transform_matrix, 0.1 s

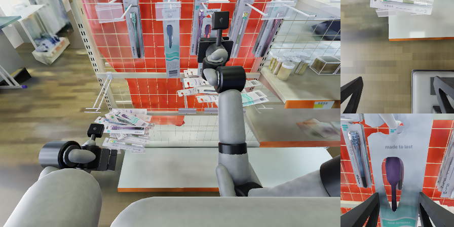R 646 -70 1054, 100 6 -3, 6 -100 2, 46. L 360 309 755, 44 8 -89, 0 -100 -9, 89. Base. Camera 64 59 1296, 70 0 -72, 0 -100 0
right matrix: 0.034 0.063 0.997 0.646 0.018 -0.998 0.062 -0.070 0.999 0.016 -0.035 1.054; gripper: 0.046
left matrix: 0.897 -0.001 0.441 0.360 -0.041 -0.996 0.081 0.309 0.440 -0.091 -0.894 0.755; gripper: 0.089
base: 0.000 0.000 0.000

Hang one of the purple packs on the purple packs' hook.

right matrix: 0.030 0.061 0.998 0.647 0.018 -0.998 0.061 -0.071 0.999 0.016 -0.031 1.055; gripper: 0.044
left matrix: 0.897 -0.001 0.442 0.360 -0.041 -0.996 0.081 0.309 0.440 -0.091 -0.893 0.755
